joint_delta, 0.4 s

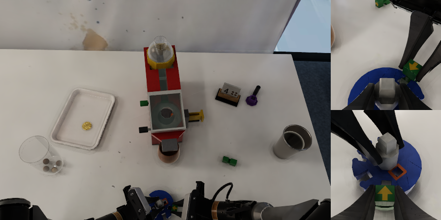R joints 33 90 -7 -49 -44 12, 122 -59 43, 14 76 -63, 98 -20 -2, 19. L joints -77 97 -13 -17 -48 3, 130 -1 53, 42 -73 -54, -86 -50 0, 26. Camera -5 -18 854, 50 0 -86, 2 -100 1

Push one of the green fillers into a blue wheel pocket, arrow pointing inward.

R544516475546512495481 L500500501499499500490
